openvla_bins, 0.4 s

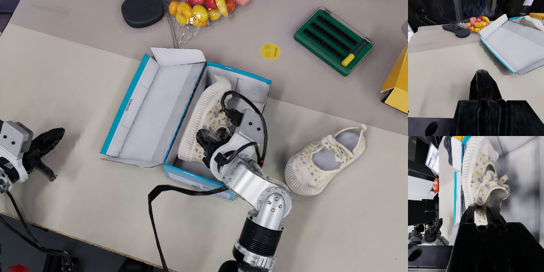R 4 3 856, -35 -39 85, 73 46 50, 21. L -279 -7 883, 58 -56 60, 79 56 -24, 0. Camera 883, 0 -38 -93

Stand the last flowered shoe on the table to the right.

128 128 128 128 128 128 0 128 128 128 128 128 128 0
